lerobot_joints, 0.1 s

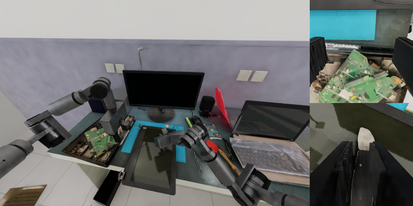R joints 154 -94 -103 -90 1 89 21, 630 -44 31, 63 24 -74, 36 -93 0, 17. L joints -7 67 -39 -84 -78 109 22, 587 182 118, -2 -6 -100, -98 18 1, 72. Base. Camera 210 1 578, 83 0 -56, 0 -100 0
{"right_j1.pos": 154.2, "right_j2.pos": -94.2, "right_j3.pos": -102.7, "right_j4.pos": -90.0, "right_j5.pos": 0.7, "right_j6.pos": 89.4, "right_j7.pos": 21.0, "right_grip.pos": 23, "left_j1.pos": -6.7, "left_j2.pos": 67.3, "left_j3.pos": -38.8, "left_j4.pos": -83.8, "left_j5.pos": -77.8, "left_j6.pos": 109.4, "left_j7.pos": 22.1, "left_grip.pos": 99, "forward.pos": 0.0, "left.pos": 0.0, "turn_left.pos": 0.0}

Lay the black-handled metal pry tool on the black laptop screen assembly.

{"right_j1.pos": 154.0, "right_j2.pos": -94.2, "right_j3.pos": -102.7, "right_j4.pos": -90.0, "right_j5.pos": 0.7, "right_j6.pos": 89.0, "right_j7.pos": 21.0, "right_grip.pos": 0, "left_j1.pos": -6.7, "left_j2.pos": 67.3, "left_j3.pos": -38.8, "left_j4.pos": -83.8, "left_j5.pos": -77.8, "left_j6.pos": 109.4, "left_j7.pos": 22.1, "left_grip.pos": 99, "forward.pos": 0.0, "left.pos": 0.0, "turn_left.pos": 0.0}
